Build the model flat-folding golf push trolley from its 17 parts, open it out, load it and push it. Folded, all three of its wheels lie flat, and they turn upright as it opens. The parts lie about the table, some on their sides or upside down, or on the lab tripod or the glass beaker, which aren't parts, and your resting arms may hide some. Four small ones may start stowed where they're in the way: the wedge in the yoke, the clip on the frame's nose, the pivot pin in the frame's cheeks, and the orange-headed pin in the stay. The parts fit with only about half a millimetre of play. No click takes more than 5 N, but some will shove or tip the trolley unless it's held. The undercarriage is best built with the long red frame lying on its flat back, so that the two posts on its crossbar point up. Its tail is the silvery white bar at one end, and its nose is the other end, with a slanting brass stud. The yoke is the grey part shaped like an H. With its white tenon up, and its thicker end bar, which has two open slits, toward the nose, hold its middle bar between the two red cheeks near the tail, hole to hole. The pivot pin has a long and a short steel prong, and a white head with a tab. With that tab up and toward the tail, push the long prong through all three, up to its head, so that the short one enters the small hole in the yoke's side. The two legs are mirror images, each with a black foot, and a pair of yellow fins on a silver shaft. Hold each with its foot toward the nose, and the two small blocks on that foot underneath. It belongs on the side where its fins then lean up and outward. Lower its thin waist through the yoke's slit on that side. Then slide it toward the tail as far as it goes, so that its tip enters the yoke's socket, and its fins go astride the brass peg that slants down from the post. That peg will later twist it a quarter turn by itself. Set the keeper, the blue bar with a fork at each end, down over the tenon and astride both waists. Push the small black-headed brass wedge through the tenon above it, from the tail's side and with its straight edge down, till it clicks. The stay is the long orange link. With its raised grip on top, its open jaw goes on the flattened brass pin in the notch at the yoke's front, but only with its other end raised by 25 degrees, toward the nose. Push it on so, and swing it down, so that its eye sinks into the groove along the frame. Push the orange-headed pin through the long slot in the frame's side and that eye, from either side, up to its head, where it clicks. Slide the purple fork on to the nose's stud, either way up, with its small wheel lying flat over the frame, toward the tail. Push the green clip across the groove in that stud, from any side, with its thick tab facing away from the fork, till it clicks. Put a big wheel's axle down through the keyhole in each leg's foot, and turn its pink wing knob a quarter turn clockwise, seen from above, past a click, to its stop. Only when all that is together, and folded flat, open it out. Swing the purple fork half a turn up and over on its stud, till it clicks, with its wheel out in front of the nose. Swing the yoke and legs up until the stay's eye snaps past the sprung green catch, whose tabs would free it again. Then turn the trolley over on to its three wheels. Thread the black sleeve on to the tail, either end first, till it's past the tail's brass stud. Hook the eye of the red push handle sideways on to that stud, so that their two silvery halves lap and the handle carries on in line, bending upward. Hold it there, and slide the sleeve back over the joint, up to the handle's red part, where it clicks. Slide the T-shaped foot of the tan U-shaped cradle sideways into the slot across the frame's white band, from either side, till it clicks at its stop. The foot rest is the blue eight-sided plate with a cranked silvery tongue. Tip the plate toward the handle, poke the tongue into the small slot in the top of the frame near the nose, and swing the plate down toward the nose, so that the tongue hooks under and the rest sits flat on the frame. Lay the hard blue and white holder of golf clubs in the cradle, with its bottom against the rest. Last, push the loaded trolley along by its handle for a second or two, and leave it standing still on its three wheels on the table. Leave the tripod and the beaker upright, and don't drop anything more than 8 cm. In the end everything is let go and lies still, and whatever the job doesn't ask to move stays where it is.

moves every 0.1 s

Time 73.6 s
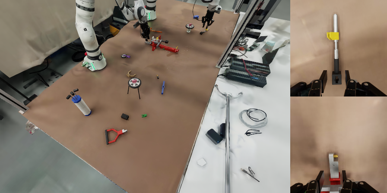C556 R504703569523597488546500589039e430562511 L664699616497600496565499424037e566583665

L502498502
hold
hold
hold
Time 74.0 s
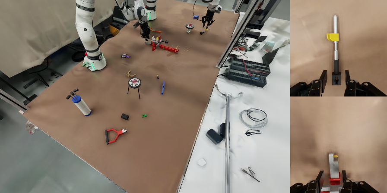C556 R504703569523597488546500589039e430563511 L665699617497600496565499424037e567584665

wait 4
R501504499 L500505499
R502507499 L500510499
R505514499 L500524499501500501500
R506519499 L501534498502500502500
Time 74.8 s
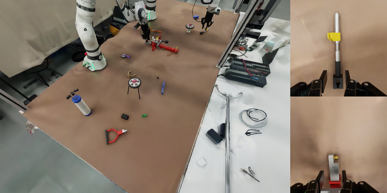C556 R505707568522597487546501589039e432564511 L664705617495600497565501424037e567586664

R505517498 L502531497
R504511499 L503521497
R503503500 L501508499
R501503501 L501506499
